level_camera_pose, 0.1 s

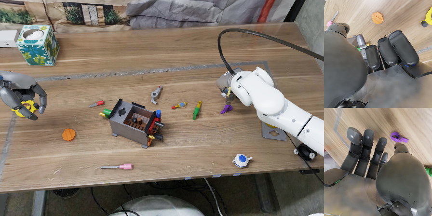R 236 796 561, -11 99 -4, -7 4 100, 25, tips -73 145 234, -74 181 231, -92 134 186, -105 129 163, -107 127 139. L -361 668 413, 16 88 -46, 14 44 89, 21, tips -70 145 218, -68 177 218, -36 153 135, -15 153 131, 1 157 123. Camera 876, 0 84 55, 100 0 0
R559699390489599496493504600025t500500500i500500500m500500500r500500500l500500500 L410667353516588454514544589021t500500500i500500500m500500500r500500500l500500500

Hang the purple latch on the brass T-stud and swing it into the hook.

R556699390497600500504500600029t500501500i500499500 L410667353516588454514544589023t500501500i500499500
